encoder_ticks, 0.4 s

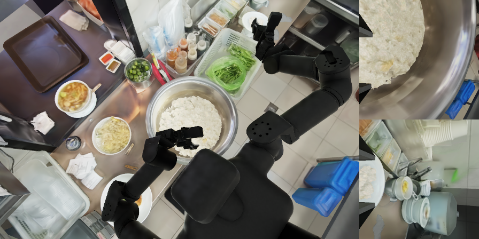R joints -52 -110 96 -99 -112 -33 -36, 298 -820 259, 48 -83 -27, -87 -50 0, 60. L joints -50 16 -78 -121 2 51 -69, 193 -149 142, -42 -46 -78, -73 68 -1, 64. Camera 163 8 1059, 16 -19 -97, -77 -63 0
1451,798,3145,917,771,1676,1636,60,1485,2230,1157,666,2072,2626,1264,64

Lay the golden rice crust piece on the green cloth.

1451,798,3145,917,771,1676,1636,60,1477,2206,1137,699,2069,2605,1259,64
